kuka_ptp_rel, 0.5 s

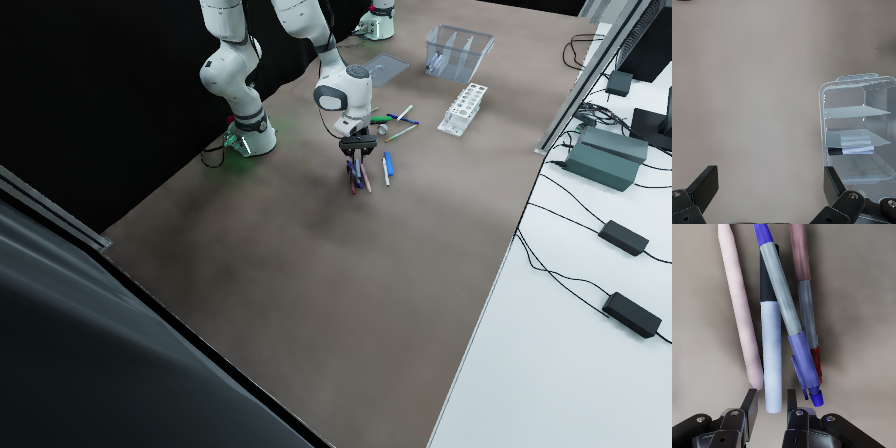R joints 11 12 4 -151 -6 163 75, 411 -413 22, 1 0 -100, -83 -55 -1, 28. L joints 5 -1 -9 -90 4 88 1, 550 524 478, -1 7 -100, -7 -99 -7, 88. Camera 854 -1146 862, -34 44 -83, 83 55 -6

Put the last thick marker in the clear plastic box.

R: PTP_REL {A1 0.05, A2 0.06, A3 0.01, A4 0.04, A5 -0.04, A6 0.00, A7 0.08}
R: GRIP(28.2)
